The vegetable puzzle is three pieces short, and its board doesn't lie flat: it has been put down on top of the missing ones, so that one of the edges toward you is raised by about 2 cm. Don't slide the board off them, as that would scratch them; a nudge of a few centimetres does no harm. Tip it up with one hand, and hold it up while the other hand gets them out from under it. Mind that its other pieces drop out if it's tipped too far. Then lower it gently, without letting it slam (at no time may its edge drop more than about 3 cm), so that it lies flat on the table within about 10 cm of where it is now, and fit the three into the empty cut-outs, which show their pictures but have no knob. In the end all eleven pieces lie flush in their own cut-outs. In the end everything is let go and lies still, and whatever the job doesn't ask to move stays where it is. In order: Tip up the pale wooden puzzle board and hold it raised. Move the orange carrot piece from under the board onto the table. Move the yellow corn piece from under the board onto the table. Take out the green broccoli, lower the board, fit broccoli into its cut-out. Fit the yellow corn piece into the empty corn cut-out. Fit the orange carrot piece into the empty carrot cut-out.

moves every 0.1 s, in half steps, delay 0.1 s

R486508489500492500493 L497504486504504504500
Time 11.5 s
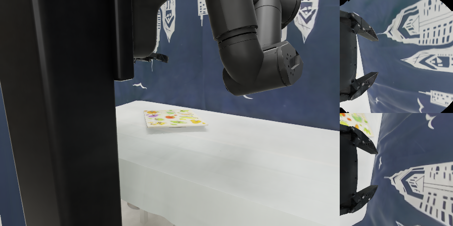C516 R582526495532557576592500462108e544518377 L493526551566526571574498432109e396518439

R472516480497484500493 L493510470510506510500
R444540452493468499475 L488522433520514520485e415458485
R418552435493454499478e555416342 L485530405527518527485e393438480
R406572413489446497462e556386335 L481542387530522533475
R399578409486442497472 L481544378531524534482
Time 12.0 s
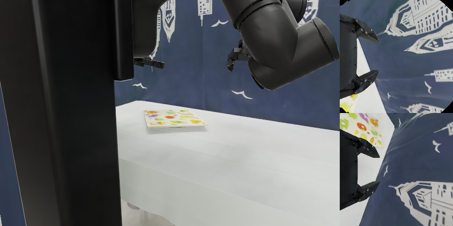C516 R566533485506557582600499493079e551506356 L489530536569523569564526427093e381509437

R399582409486444497463 L478544378531524534477
R399580412487446499475 L478544378530524533484
R404586415489448500471 L479544380530524533478
R407588420489450500481 L477546380530524536484
R421594429489454500484 L477546380530524536478
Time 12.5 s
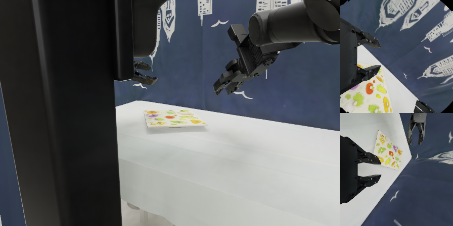C516 R542551466470563572591497541033e560485339 L483539508575525562535565432062e364492433

R428594439490458501491 L477544382530522533485
R448584453492468500495 L475548384530522533481
R462568467494474500500 L475552384530522536487
R476544481497484500500 L477558388530522536485
R486528489499490499500 L478562392530520533491
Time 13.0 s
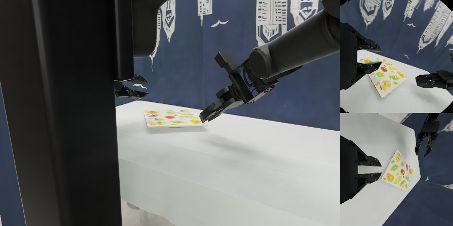C516 R529569455453567557577500564025e565483341 L477550480578530555499588453037e359483431

R493512496 L478568404527520530493
R499504499 L481570412525518528500
L485562431521514524500
L488552442517512520500
L492534463513508513500
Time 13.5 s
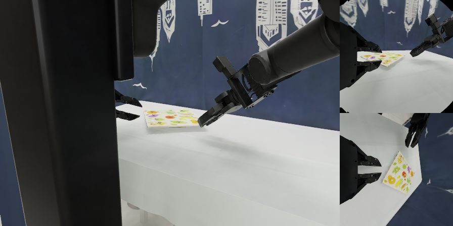C516 R529570455452567556576500566025e565484342 L473565460578536551472593476031e362483424

L493524476507504507500
L499510490
L500504497
hold
hold
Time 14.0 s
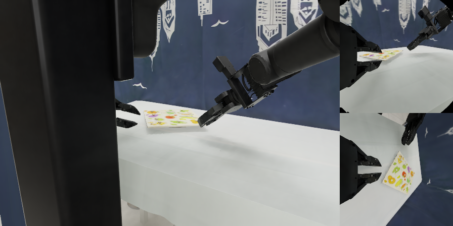C516 R528570455451567556576500566025e565484342 L472568457578537550469593480031e364485422

hold
L511518506
L521536510
L527538516
L528534517
L530520519
L528508517
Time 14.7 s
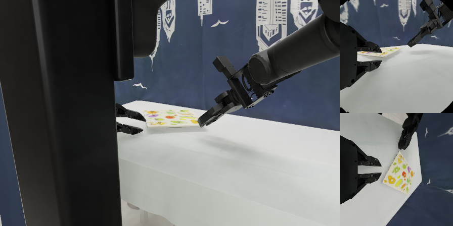C516 R529570455451567556576500566025e565484342 L478575461578537550469593480031e368491422

L530500516
L530500516
L520500511
L513500507
L504492501496498496495
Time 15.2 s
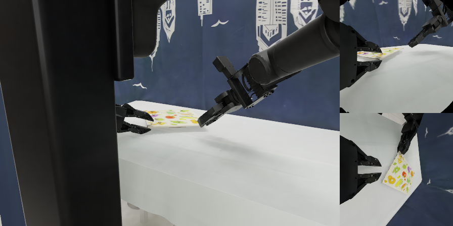C516 R529570455451567556576500566025e565484342 L484576464578537551469593480031e371495423

L500482500492498489495
L496468501489496480489
L493460507487496476491
L496452510487496473486
L496448513489496474489
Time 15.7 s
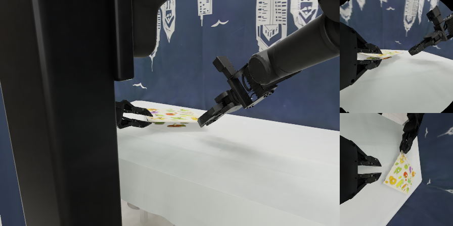C516 R529570455451567556576500566025e565484342 L483568465582529550486594469018e368493425

L497446514487496476489
L497444517487496476493
L497444520492496480490
L497446520493496484493
L496440527483498491494
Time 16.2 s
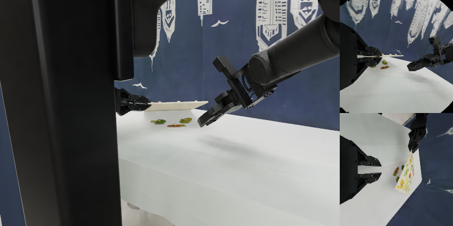C516 R529570455451567556576500566025e565484342 L482555469584518551505592460006e362487430

L496434533475500494495
L494428540469500494495
L493426544469500494495
L493430549467500496495
L493432552467502496495
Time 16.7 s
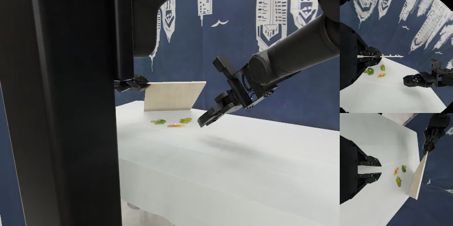C516 R529570455451567556576500566025e565484342 L481538480585527545509577437006e355476440

L491438557470502496495
L491442557470502496495
L493454549475500497495
L493462544482500498495
L496478524490500499495
